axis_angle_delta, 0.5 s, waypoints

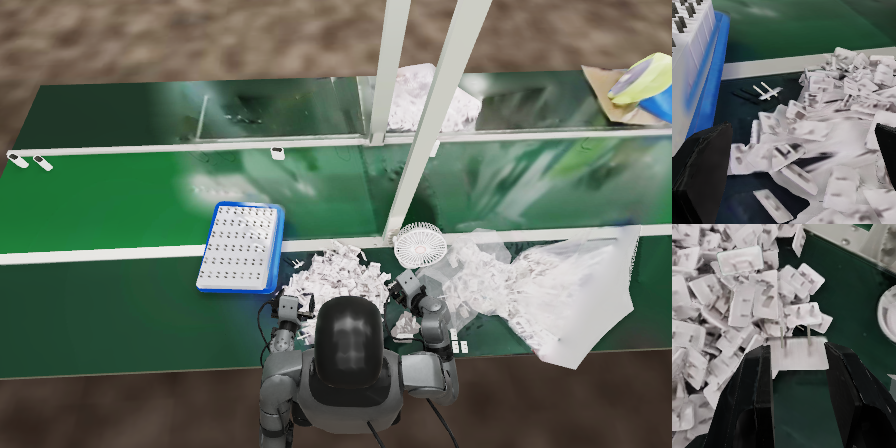R 259 -137 94, 58 48 -66, 63 -78 -1, 28. L 228 143 104, 93 -13 -34, -13 -99 3, 80. Camera -82 37 1132, 46 0 -89, 2 -100 1

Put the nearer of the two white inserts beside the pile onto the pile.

right position: 0.2 2.9 0.4; rotation: 0.55 -0.30 0.78 2.0; gripper: 1.6
